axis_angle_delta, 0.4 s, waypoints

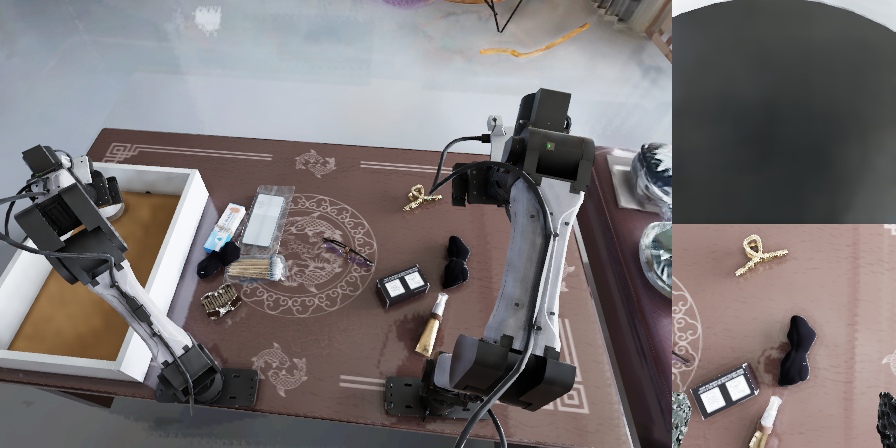R 281 -277 313, 49 -1 -87, -1 -100 0, 94. L 414 588 66, 51 22 -83, 40 -91 1, 93. Camera -158 -44 858, 55 3 -83, 5 -100 -1

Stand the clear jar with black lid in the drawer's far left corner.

right position: 0.0 0.0 0.0
left position: 0.5 0.2 1.6; rotation: 0.50 -0.84 -0.22 2.2; gripper: 9.4
